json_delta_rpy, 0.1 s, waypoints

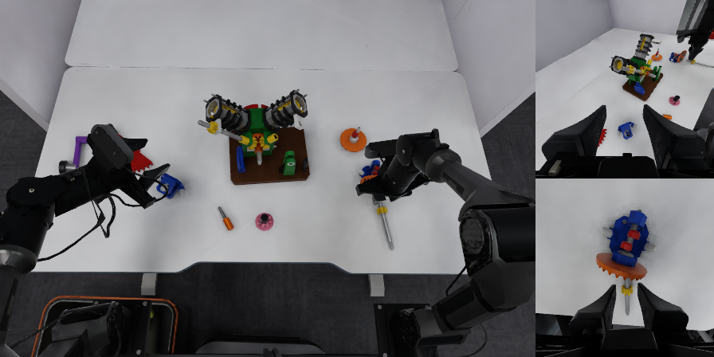R 290 -288 48, -8 -1 -100, 17 -98 0, 35. L 295 218 243, 64 -52 -57, -71 -68 -18, 59. Camera -1 3 849, 39 -1 -92, 1 -100 2

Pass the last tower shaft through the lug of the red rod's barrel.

{"right": {"position": {"x": 0.4, "y": -0.7, "z": -0.5}, "rotation": {"roll": 0.2, "pitch": -0.3, "yaw": -0.1}, "grip": 0.34}, "left": {"position": {"x": -7.1, "y": 6.5, "z": -6.4}, "rotation": {"roll": -11.7, "pitch": 3.1, "yaw": 3.1}, "grip": 0.60}}
